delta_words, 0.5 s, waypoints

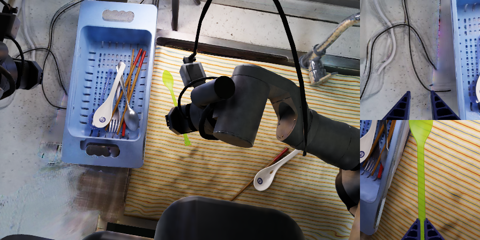R 5 948 191, -37 92 15, 91 32 26, 6. L -321 903 290, 5 93 37, 99 0 -15, 24. Camera 1056, 0 98 20, 100 0 0

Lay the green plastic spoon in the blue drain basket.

R left 132 down 14 away 45 tipnear 2 cw 23 tipleft 8 close 6 L right 0 open 1
